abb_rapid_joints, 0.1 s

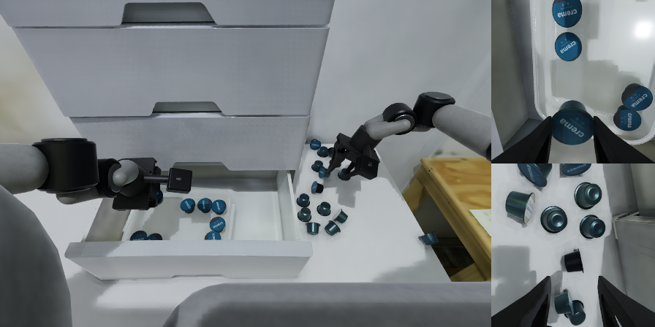R joints -41 43 -36 -73 -29 -69 -68, 493 -185 111, -11 37 -92, 26 91 33, 40. L joints -74 83 -95 -126 3 28 -29, 389 263 152, 34 -7 -94, -94 0 -34, 36. Torso joints 580. Base. Camera 64 61 589, 70 0 -72, 0 -100 0
T_ROB_R: MoveAbsJ [-40.8,42.9,-35.9,-72.7,-28.7,-69.2,-68.0], vmax, fine, tool0;
T_ROB_R: g_MoveTo 40.1;
T_ROB_L: MoveAbsJ [-73.6,83.4,-94.8,-125.9,3.4,27.8,-28.5], vmax, fine, tool0;
T_ROB_L: g_MoveTo 35.6;
Set_torso [579.8];
Set_base [0.0,0.0,0.0];

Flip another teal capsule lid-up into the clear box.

T_ROB_R: MoveAbsJ [-38.4,40.9,-31.6,-76.3,-39.7,-70.0,-65.9], vmax, fine, tool0;
T_ROB_R: g_MoveTo 40.9;
T_ROB_L: MoveAbsJ [-70.9,80.4,-93.7,-123.0,3.4,27.8,-27.1], vmax, fine, tool0;
T_ROB_L: g_MoveTo 32.8;
